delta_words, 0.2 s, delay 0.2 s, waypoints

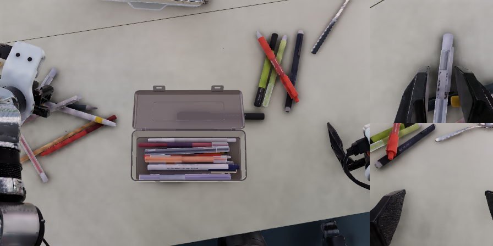R 282 809 177, -26 44 86, 92 -15 36, 82. L -244 830 239, 17 86 47, 94 0 -34, 26. Camera 844, 0 98 21, 100 0 0

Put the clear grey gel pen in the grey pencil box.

R right 0 open 1 L right 1 tipaway 0 close 26
